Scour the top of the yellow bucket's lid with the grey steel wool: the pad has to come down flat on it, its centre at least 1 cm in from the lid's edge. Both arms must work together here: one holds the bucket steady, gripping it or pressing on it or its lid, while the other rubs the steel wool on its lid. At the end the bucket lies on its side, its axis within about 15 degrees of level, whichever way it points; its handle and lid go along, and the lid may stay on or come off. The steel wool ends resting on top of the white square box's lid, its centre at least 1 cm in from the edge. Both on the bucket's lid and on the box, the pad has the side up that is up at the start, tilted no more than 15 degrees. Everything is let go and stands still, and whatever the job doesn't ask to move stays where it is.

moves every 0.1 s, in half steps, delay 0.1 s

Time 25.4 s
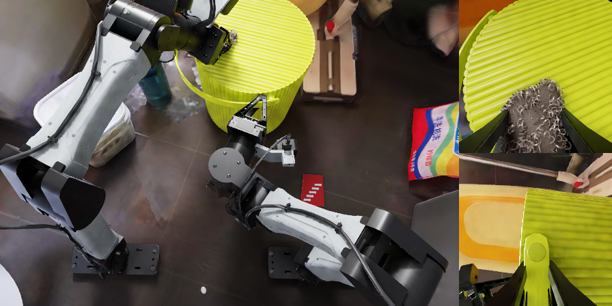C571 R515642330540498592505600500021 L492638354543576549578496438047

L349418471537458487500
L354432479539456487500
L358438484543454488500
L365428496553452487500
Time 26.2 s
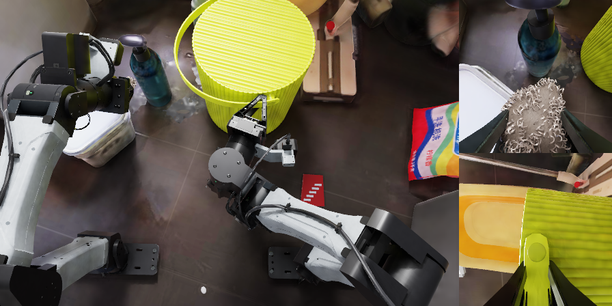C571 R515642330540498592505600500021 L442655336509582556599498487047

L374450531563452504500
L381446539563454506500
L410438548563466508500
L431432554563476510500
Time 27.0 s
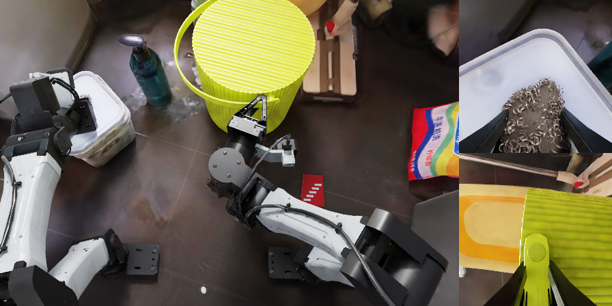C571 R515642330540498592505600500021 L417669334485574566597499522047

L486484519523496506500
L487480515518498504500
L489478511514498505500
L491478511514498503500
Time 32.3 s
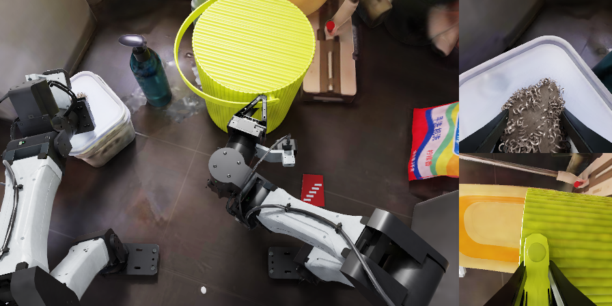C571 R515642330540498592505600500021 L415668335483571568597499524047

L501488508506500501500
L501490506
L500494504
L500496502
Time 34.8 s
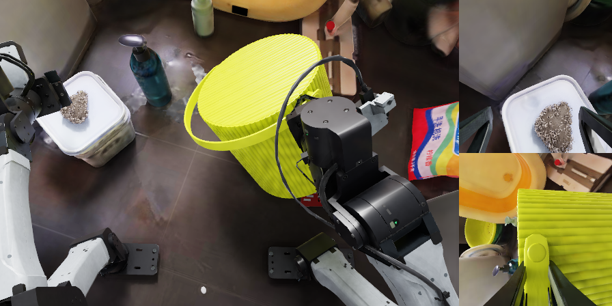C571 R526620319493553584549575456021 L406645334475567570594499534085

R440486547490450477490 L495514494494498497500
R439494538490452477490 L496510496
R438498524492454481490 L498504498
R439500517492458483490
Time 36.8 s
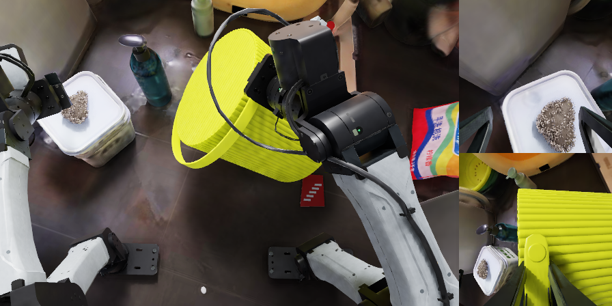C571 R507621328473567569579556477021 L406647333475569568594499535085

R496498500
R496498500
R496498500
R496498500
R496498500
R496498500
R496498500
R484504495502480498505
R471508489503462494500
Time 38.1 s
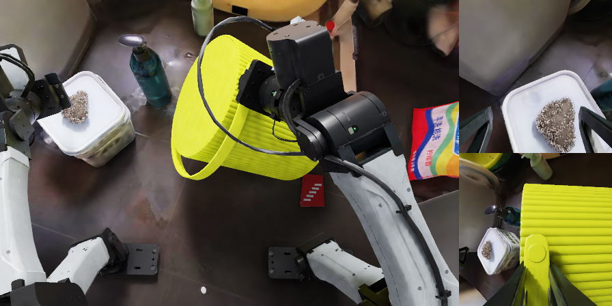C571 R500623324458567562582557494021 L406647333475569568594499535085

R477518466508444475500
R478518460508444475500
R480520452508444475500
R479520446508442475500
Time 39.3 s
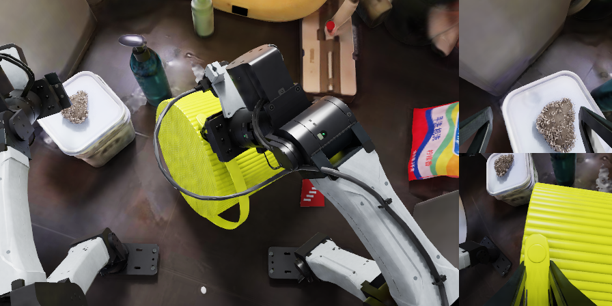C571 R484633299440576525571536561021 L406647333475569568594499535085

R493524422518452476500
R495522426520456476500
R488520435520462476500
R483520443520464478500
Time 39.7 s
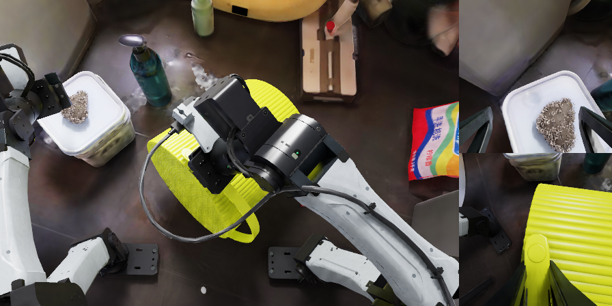C571 R480640285444582512558528577021 L406647333475569568594499535085

R479516462518470480500
R476516482519476482500
R492514497517484484500
R504514504515488485500
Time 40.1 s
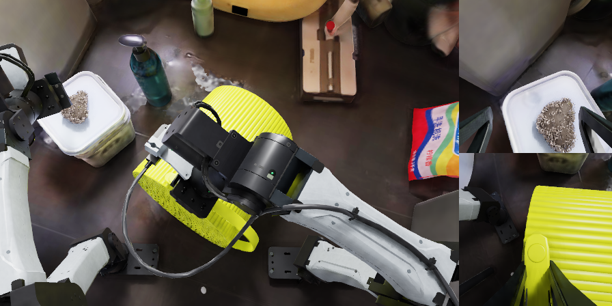C571 R474642277446584507548523585021 L406647333475569568594499535085

R517516507513492485500
R520516504513492485500
R523516506511492483500
R525516506511492483500
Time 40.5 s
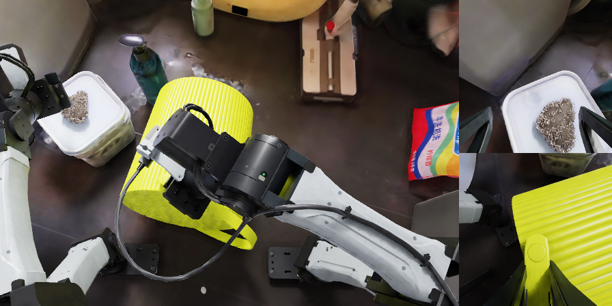C571 R472642277446584508547523586021 L406647333475569568594499535085

R525516506511492483500
R524514504511492485500
R524514504509494485500
R524514504507496485500
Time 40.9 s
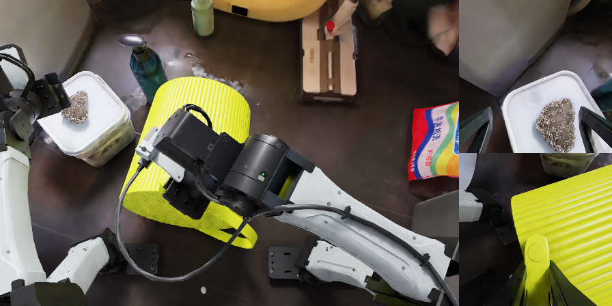C571 R472642277446584507545521587021 L406647333475569568594499535085

R523514506507498487500
R518512504505500490500
R516512505503504490500
R514512505501506492500
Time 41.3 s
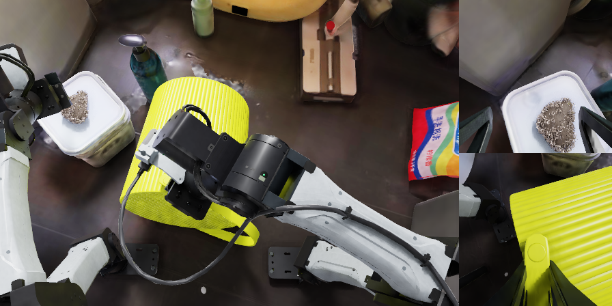C571 R473642276447584508542518589021 L406647333475569568594499535085

R512512505499506492500
R512512505497506494500
R508510503497504494500
R506510501497504494500
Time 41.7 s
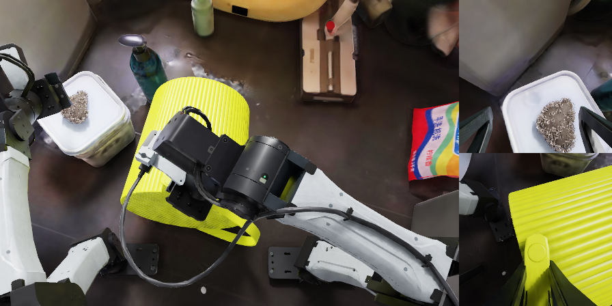C571 R474642276448585509542515590021 L406647333475569568594499535085

R506510501496504496500
R504510502496504496500
R504510502496504496500
R504510502496504496500
R504510502496506496500
R504510502496506496500
R504510502496506496500
R504510502496506496500
R504510502496506496500
R504510502496506496500 L532510499490526505494
R504510502496506496500 L562520501483552508494
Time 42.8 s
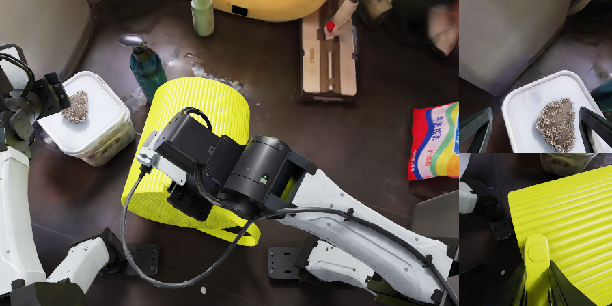C571 R475642276449585510542515590021 L406647333475569568594500535084

R504510502496506496500 L593528502479574508489
R504510502496506496500 L615532502477586508489
R504510502496506496500 L625536501476592506489
R504510502496506496500 L626534497478594506489
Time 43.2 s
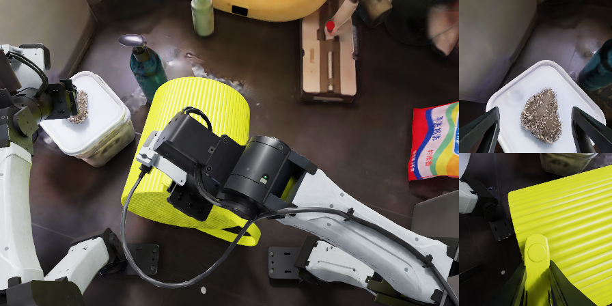C571 R475642276449585510542515590021 L416649334492574567600506506070

R504510502496506496500 L624536493482594504489
R504510502496506496500 L624538489484592499489
R504510502496504496500 L623542487486592497489
R504510502496506496500 L621542485485592493489
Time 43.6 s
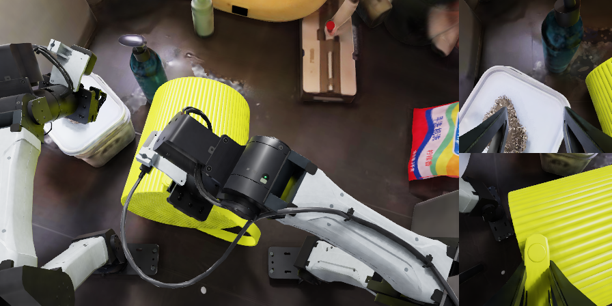C571 R475642276449585510542515590021 L431654334517579559593508463053

R504510502496506496500 L617540486489586491489
R504510502496506496500 L611538486489578489489
R504510502496506496500 L597534483493558489489
R504510502496506496500 L583528483493538491489
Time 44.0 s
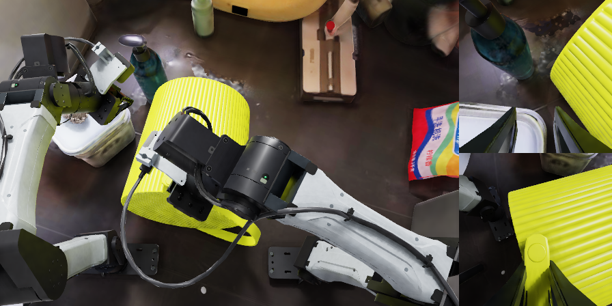C571 R475642276449585510542515590021 L445660334538581544572504431036

R504510502496506496500 L575522481495526490489
R504510502496506496500 L575524481493522493489
R504510502496504496500 L575528481491524493489
R504510502496504496500 L573530484489526493489
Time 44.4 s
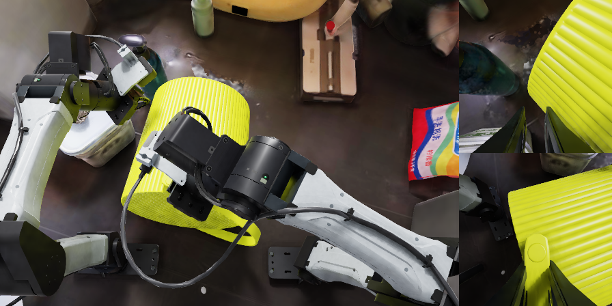C571 R475642276449585510542515590021 L455662333545580539561504421019

R504510502496506496500 L571526486488530495491
R502510500494504497500 L577526483486534495493
R502510498494504499500 L582524479484540495495
R500510496492502499500 L582524471482540496500
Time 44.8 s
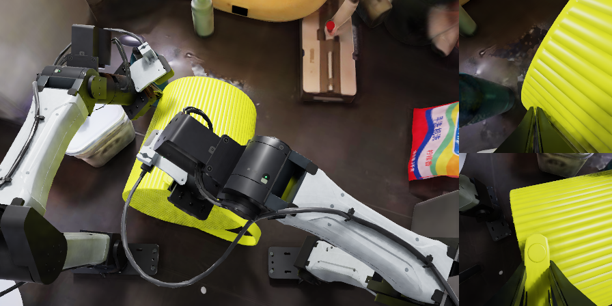C571 R475642277450586512543513589021 L463662336548580536552507415002

R497510492492502499500 L581524465482542496500
R497510492492500499500 L581524459480542496500
R495510488492498501500 L578524455480542496500
R495508486492496501500 L576522451480540496500
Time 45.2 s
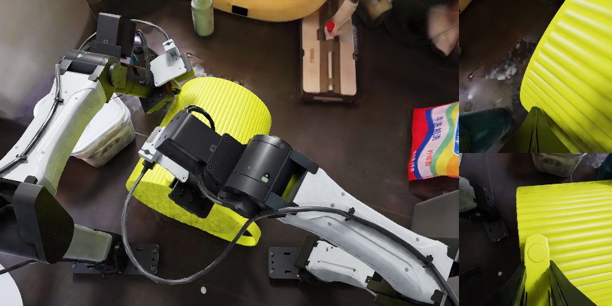C571 R476642279450586513546513588021 L472663338553580528537507407000

R493508487492496501500 L571522445478540498500
R493508487492496501500 L567522442476538498500
R493508485492494501500 L530502457476526500500
R492508483492492501500 L492482473476514500500
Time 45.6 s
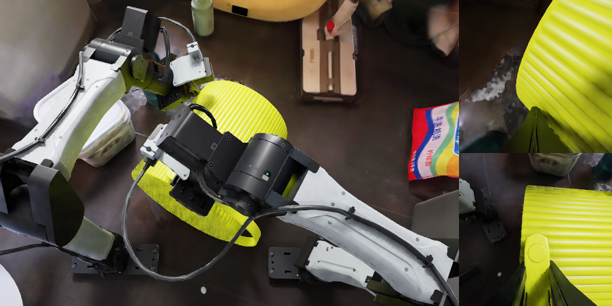C571 R476643280451586514547513587021 L481663337556581517521506402000

R492508483492492501500 L449468488478488502500
R490508483492492501500 L421466497480466504500
R490508483492492501500 L390478484480438506500
R490508483492492501500 L369478475483418508500
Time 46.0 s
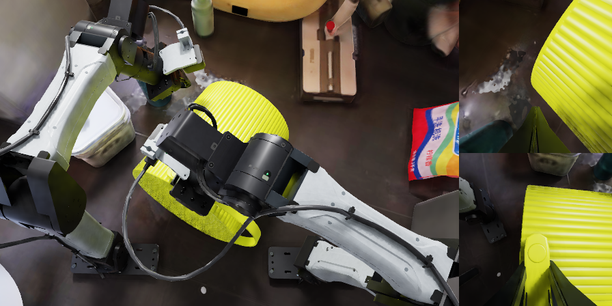C571 R476643280451586514548512587021 L474658340554582518529502404000

R490508483492492501500 L356472465490406505500
R490508481492492501500 L353474469496400504500
R490508481492492501500 L357484472500400502500
R490508483492492501500 L362490478502400500500
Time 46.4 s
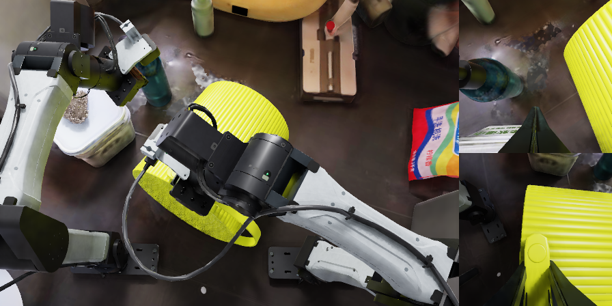C571 R476643280451586514548512587021 L453652338538584540569503428000

R490508483492492501500 L364492478508400495500
R490508483492492501500 L364488480511400493500
R490506483492492501500 L364486478517400492500
R490508483492492501500 L366482480523402492500
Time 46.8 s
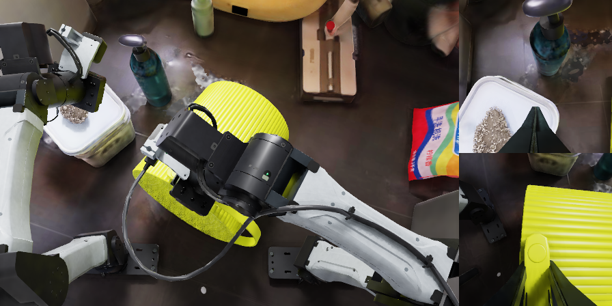C571 R476643280451586514548512587021 L432649337513581558596505471000

R490508483492492501500 L371486477525406492500
R490508483492492501500 L375486475527410492500
R490508483492492501500 L402492477521430492500
R490508483492492501500 L426500478518448494500
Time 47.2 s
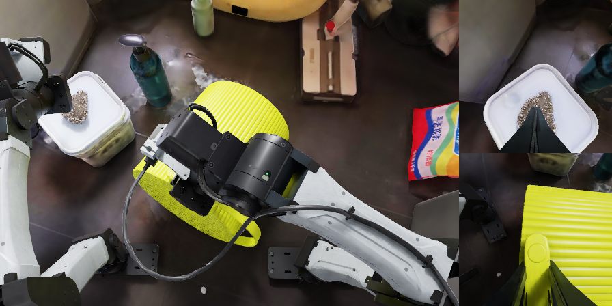C571 R476643280451586514548512587021 L411646335483572568597502522000

R490508483492492501500 L461504485510470495500
R490506483492492501500 L483508489504484498500
R490508483492492501500 L495506492502492498500
R490508483492492501500 L499508492
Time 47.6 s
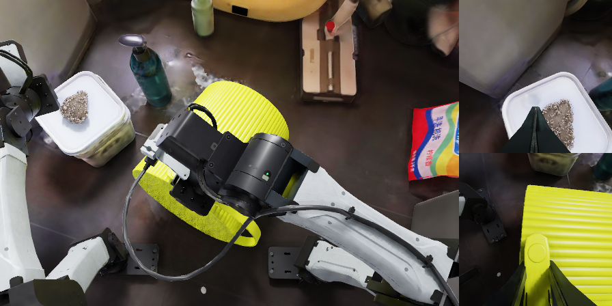C571 R476643280451586514548512587021 L406645334476569568594500533000

R490506483492492501500 L501510492
R490508483492492501500 L501510492
R490508483492492501500 L501508492
R490508481492492501500 L502506496
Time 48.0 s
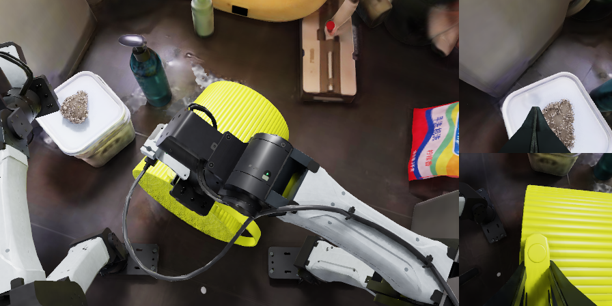C571 R476643280451586514548512587021 L406646334475569568594499535000

R490508483492492501500
R490508483492492501500
R490508483492492501500
R490508483492492501500
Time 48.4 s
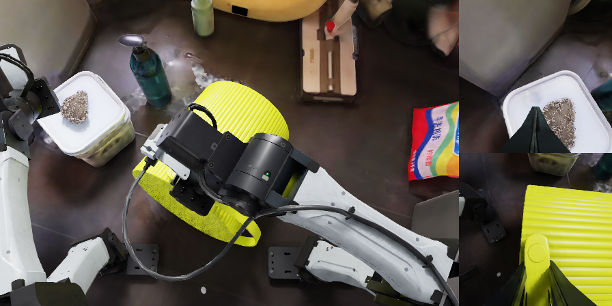C571 R476643280451586514548512587021 L406646333475569568594499535000

R490508483492492501500
R472508500490492505508
R453510518489490509500
R430512530487490513500
R413508538487494515500
R407510538491498515500
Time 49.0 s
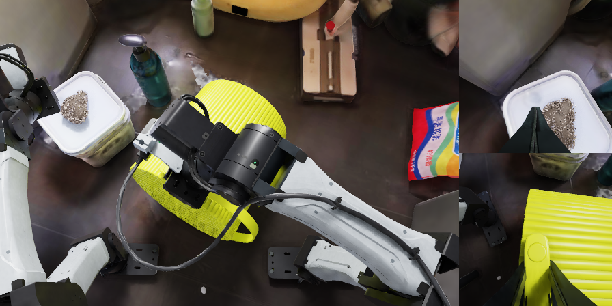C571 R471643283449585511545515588021 L406647333475569568593499535000

R411518538493500509500
R419520533495502507500
R421522533497502506500
R422524531497504506500
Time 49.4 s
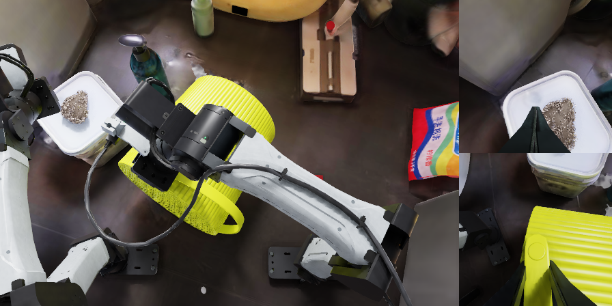C571 R457646289446584508542519589021 L406647333475569568593499535000

R424524529496504504500
R438520526494504505500
R448516527494504505500
R465512515494502505500
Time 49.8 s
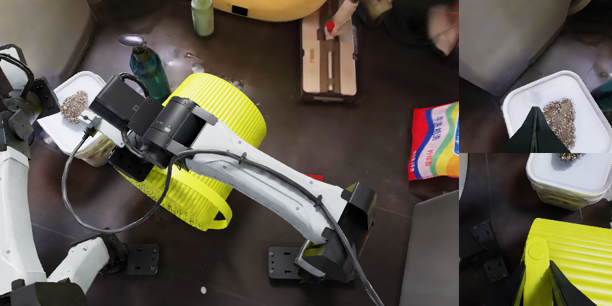C571 R447650293446583508543519589021 L406647333475569568593499535000

R475510508494502503500
R484508501494502503500
R488508499494502503500
R490506499494502503500
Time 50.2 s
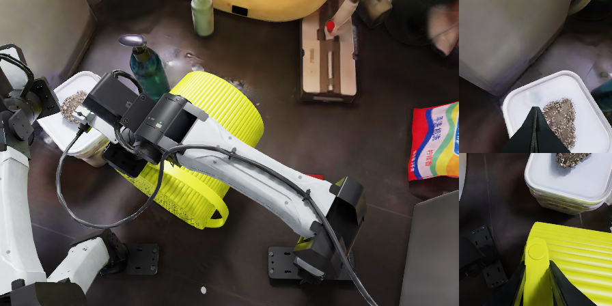C571 R445651295445583509543519588021 L406647333475569568593499535000

R490506499494502503500
R490506499494500503500
R492506499494500503500
R494506497
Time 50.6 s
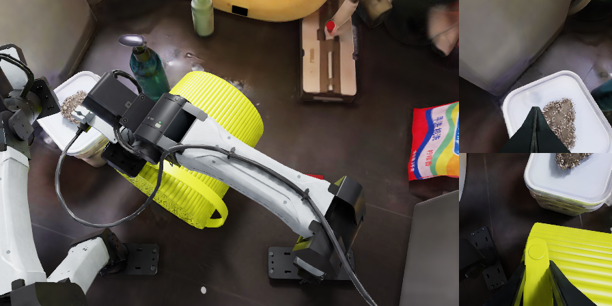C571 R444651295445583509543519588021 L406647333475569568593499535000

R494504497494500501500
R496504496494500501500
R495504494
R499502494
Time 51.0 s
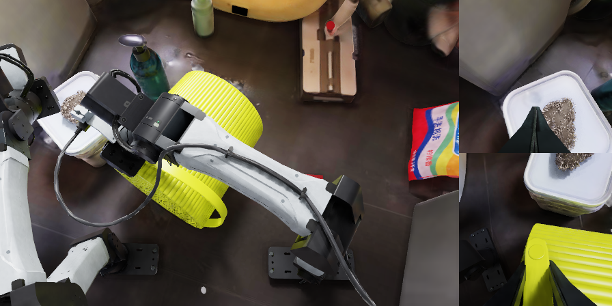C571 R444651295445583509543519588021 L406647333475569568593499535000

R499502494
R499502494
R499502494
R499504494
R499502492
R499502492494500501524
R499502492494500501524
R497500490494498503514
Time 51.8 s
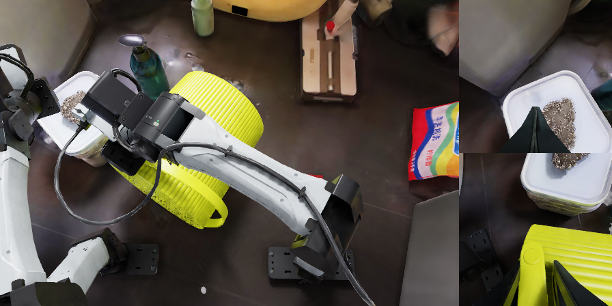C571 R444652296445583510545519587037 L406647333475569568593499535000

R497498488
R497498490
R497498490
R505480490494496499500
R513462491492496495500
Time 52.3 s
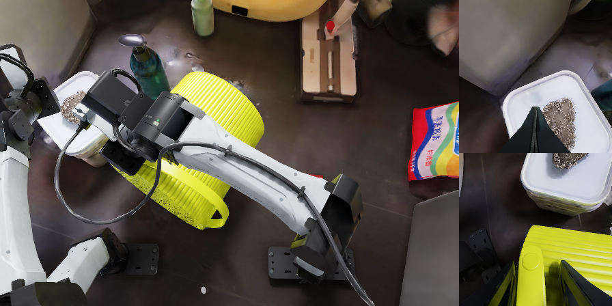C571 R444652296446583509545520587044 L406647333475569568593499535000

R516442499493494495535
R513426509498492502535
R527414536507492511519
R541402559514492521500
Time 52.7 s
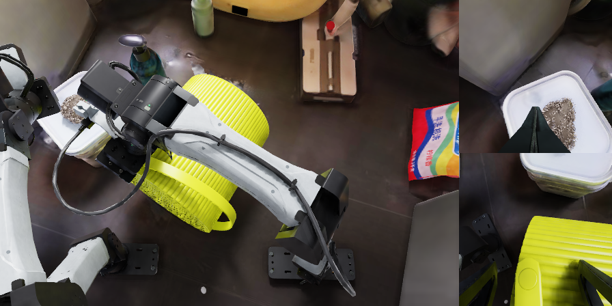C571 R449650294455589500547523585078 L406647333475569568593499535000

R540402571520496526500
R531406574525498528500
R507414558527496528500
R492422543528496526500
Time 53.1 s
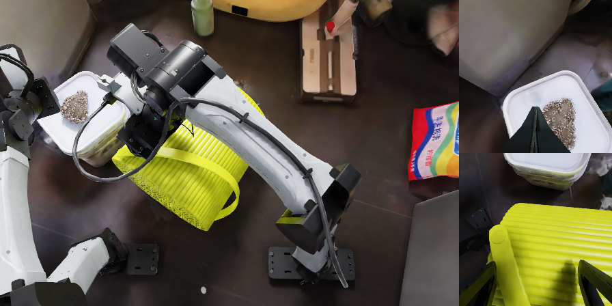C571 R458645302456590498549526583079 L406647333475569568593499535000

R478430526526492526500
R472438521526492526500
R470438523526492526500
R470438523526494526500
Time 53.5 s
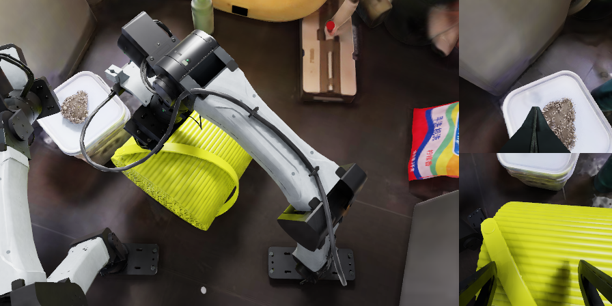C571 R461643304455590499549526583079 L406647333475569568593499535000

R470438523524494526500
R474446520522496524500
R479456516518498519500
R485470511513500513500
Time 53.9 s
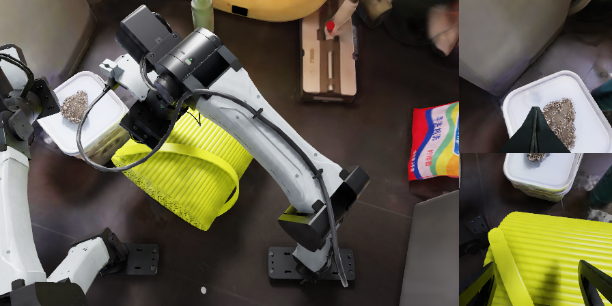C571 R458639306450586503546523586079 L406647333475569568593499535000

R489482507507500507500
R492494505
R496500504
R498506502
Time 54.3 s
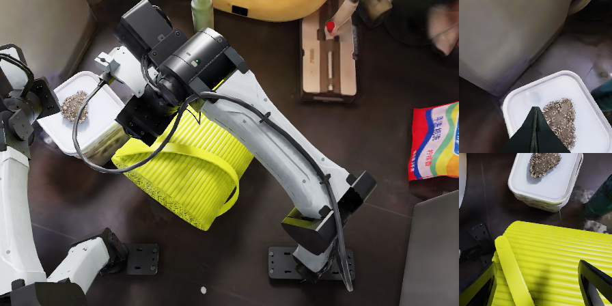C571 R457635307445583507544521587079 L406647333475569568593499535000

R500508502
R500508502
R500508502
R500508500
R500508500
R500508502
R500508502
R500508500
R500506500 L500500500500500500540
R502506500 L500500500500500500540
R502504500 L500500500500500500540
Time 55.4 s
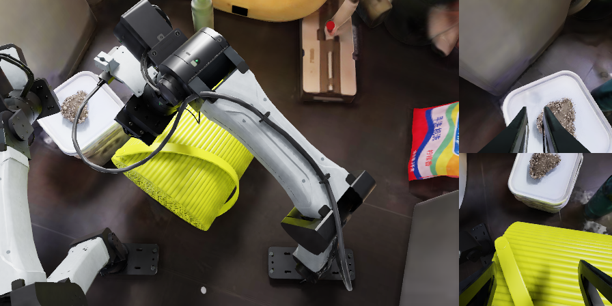C571 R457635307445583507544521587079 L406647333475569568593499535028

R502504500 L500500500500500500540
L500500500500500500536
L500500500500500500516
hold
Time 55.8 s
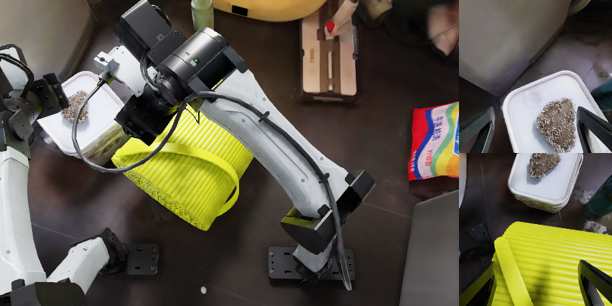C571 R457636307445583507544522587079 L406647333475569568593499535083

hold
hold
hold
hold
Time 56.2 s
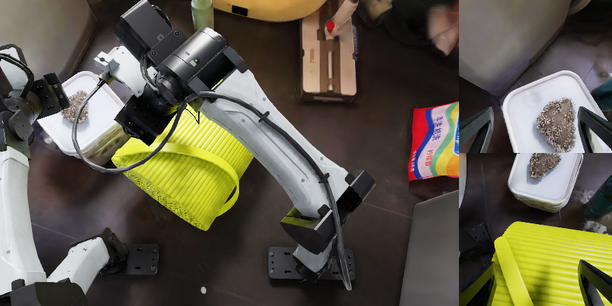C571 R457636307445583507544522587079 L406647333475569568593499535083

hold
hold
hold
hold
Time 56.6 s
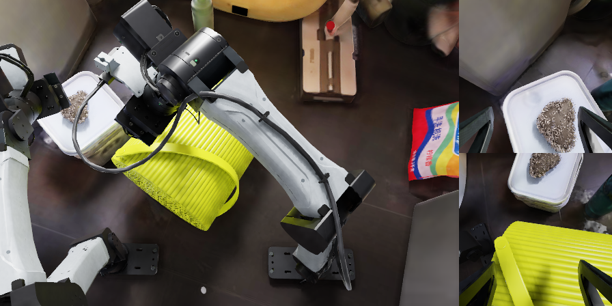C571 R457636307445583507544522587079 L406647333475569568593499535083

hold
hold
hold
hold
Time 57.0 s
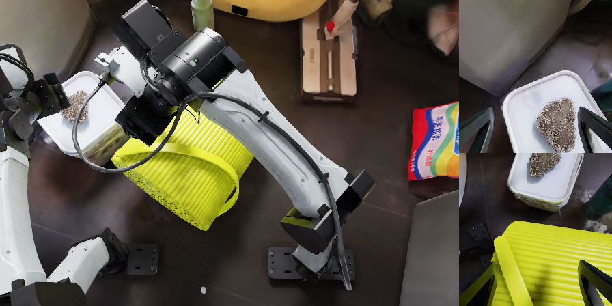C571 R457636307446584507544522587079 L406647333475569568593499535083

done
